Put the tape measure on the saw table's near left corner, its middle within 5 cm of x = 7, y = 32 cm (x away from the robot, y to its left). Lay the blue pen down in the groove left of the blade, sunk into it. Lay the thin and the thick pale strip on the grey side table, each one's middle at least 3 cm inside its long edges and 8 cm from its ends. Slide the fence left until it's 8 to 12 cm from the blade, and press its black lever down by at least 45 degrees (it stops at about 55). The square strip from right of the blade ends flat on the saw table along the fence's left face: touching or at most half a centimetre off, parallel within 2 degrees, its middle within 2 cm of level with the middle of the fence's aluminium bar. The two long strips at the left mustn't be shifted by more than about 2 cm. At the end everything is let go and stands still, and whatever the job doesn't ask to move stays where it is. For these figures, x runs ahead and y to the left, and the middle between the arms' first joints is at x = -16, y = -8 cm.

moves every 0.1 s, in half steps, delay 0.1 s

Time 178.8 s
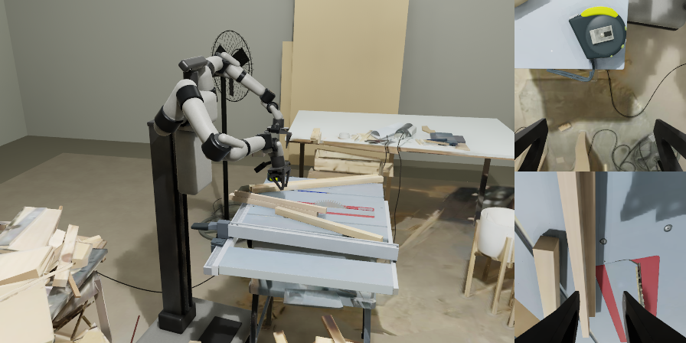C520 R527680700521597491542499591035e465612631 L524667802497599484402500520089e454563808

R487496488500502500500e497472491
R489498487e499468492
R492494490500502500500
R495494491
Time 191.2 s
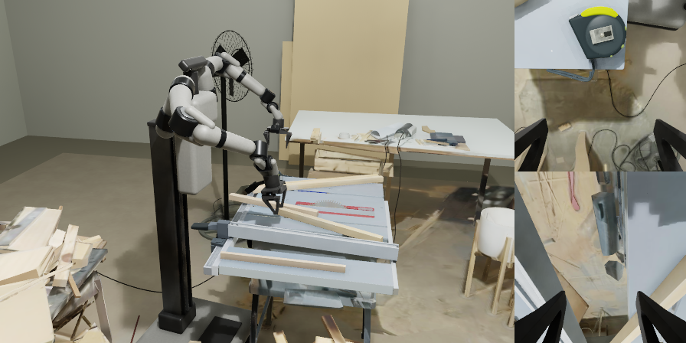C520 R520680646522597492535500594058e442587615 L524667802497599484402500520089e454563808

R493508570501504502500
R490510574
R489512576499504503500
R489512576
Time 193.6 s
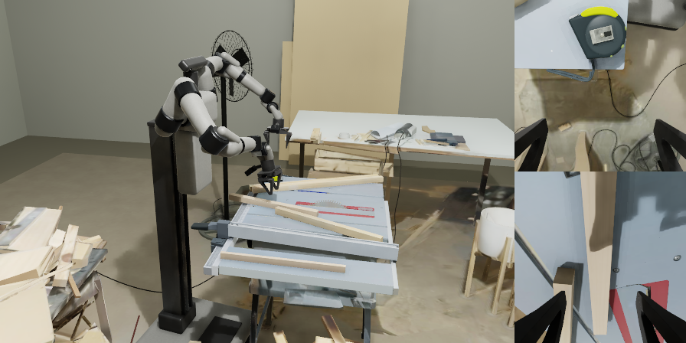C520 R517684700521597491545498589058e463606629 L524667802497599484402500520089e454563808

R497506497
R498506494e503494503
R498506494
R498504494
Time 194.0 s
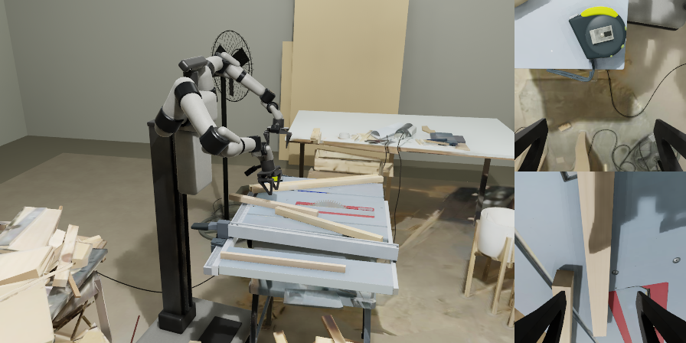C520 R517685701521597491545499589058e464607629 L524667802497599484402500520089e454563808

hold
hold
hold
hold
hold
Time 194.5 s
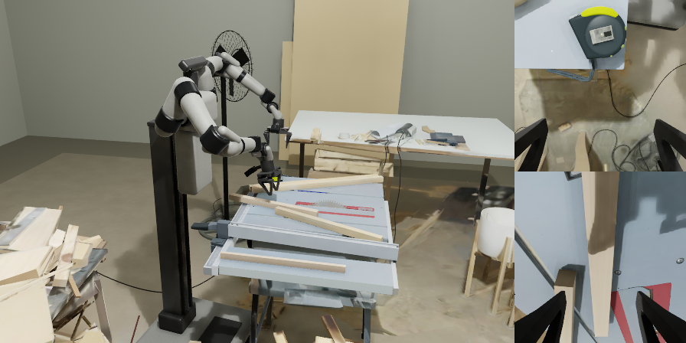C520 R517685700520597490545500589058e464606629 L524667802497599484402500520089e454563808

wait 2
R500522500
R500542500
R500534500
R498528505
R502526506
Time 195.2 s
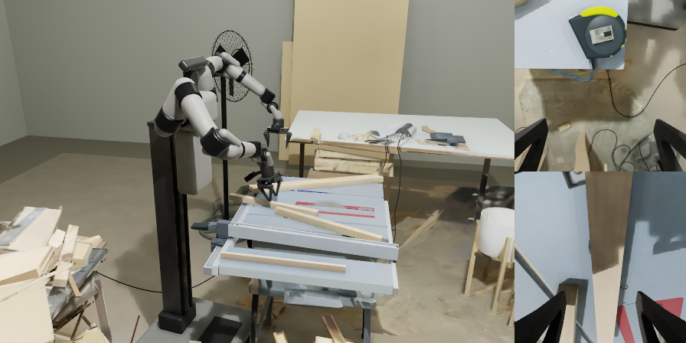C520 R516691699520598489545501589058e464609630 L524667802497599484402500520089e454563808

R501530504
R499524504
R502518506
R502510506
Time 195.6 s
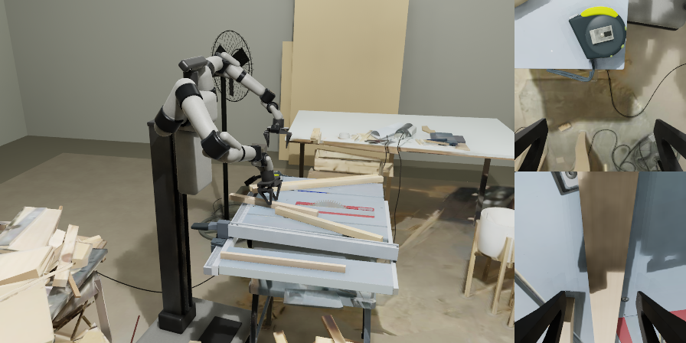C520 R516696699520597489545500589058e464611631 L524667802497599484402500520089e454563808

R501510502
R501510504
R501512504
R499512504
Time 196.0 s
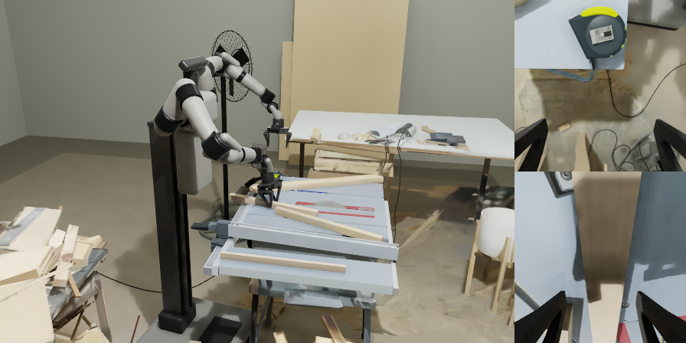C520 R517698699520597490545500589058e465612632 L524667802497599484402500520089e454563808

R501512504
R501508502
R501504504500498500460
R501500504500498500460
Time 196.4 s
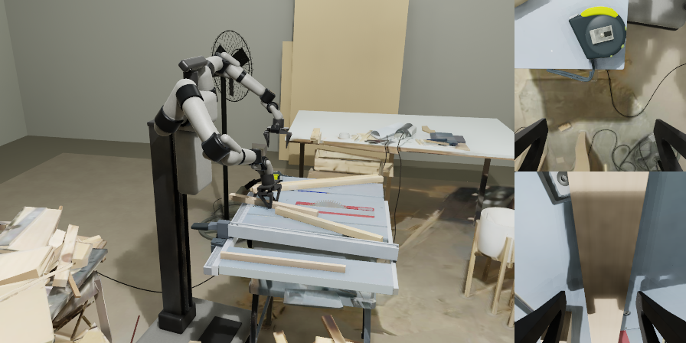C520 R517700699520597490545500589051e465613632 L524667802497599484402500520089e454563808

R501500504500500500460
R501500504500500500475
R501500504500500500475
R501500504500500500475
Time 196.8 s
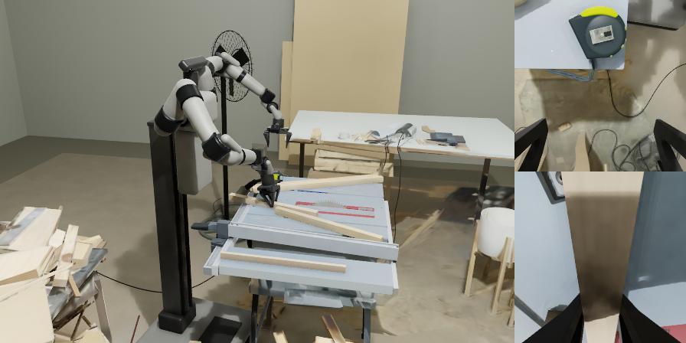C520 R517700700520597489545500589026e465613632 L524667802497599484402500520089e454563808

hold
hold
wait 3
R499478498
R499454498
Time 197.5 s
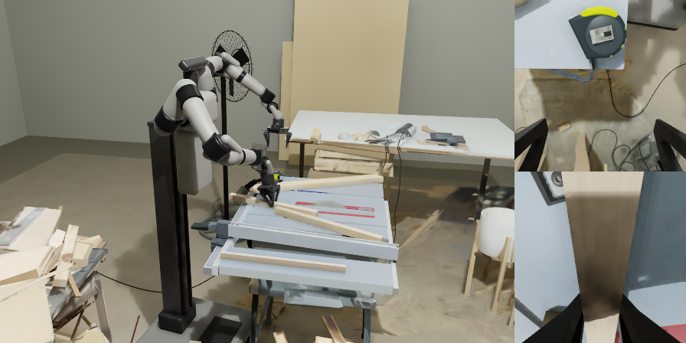C520 R517700700520598490545500589026e465613632 L524667802497599484402500520089e454563808

R502432495
R513424483
R510442456497498499490
R508462438497494499490
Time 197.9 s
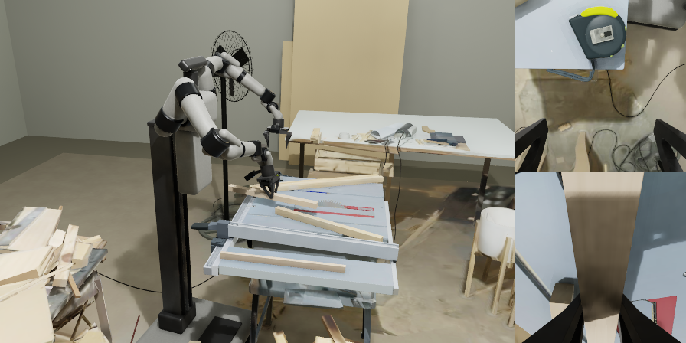C520 R516689700519598491544500590026e463608629 L524667802497599484402500520089e454563808

R510476422
R511480424501498497490
R511480428501496497490
R510482426
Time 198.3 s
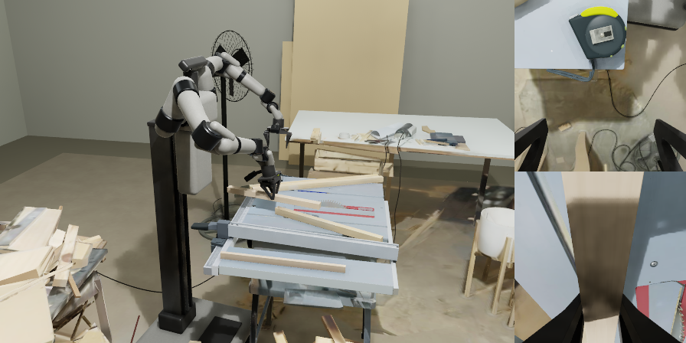C520 R517686686519598490541501591026e457600623 L524667802497599484402500520089e454563808

R512480426499496498490
R514480425
R512482421499498498490
R511482424501498497490
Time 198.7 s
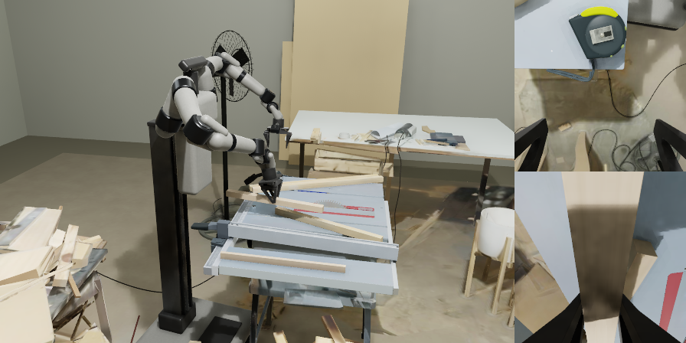C520 R518684672520598491538501593026e451594619 L524667802497599484402500520089e454563808

R512482426501496497490
R515480423
R515480423499496496490
R515480423
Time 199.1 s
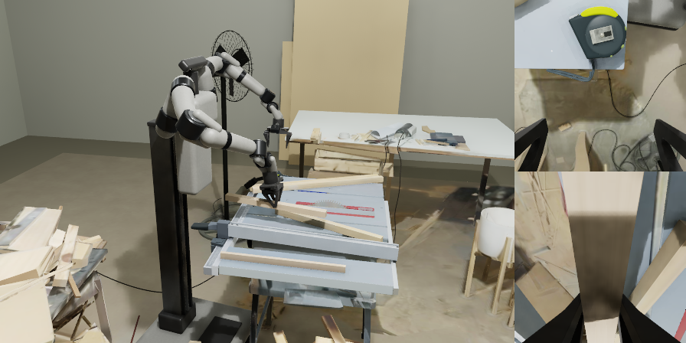C520 R518682659519598493535500594026e446590617 L524667802497599484402500520089e454563808

R513480423499496498490
R514480425499496498490
R515480423499496496490
R514482425499496496490
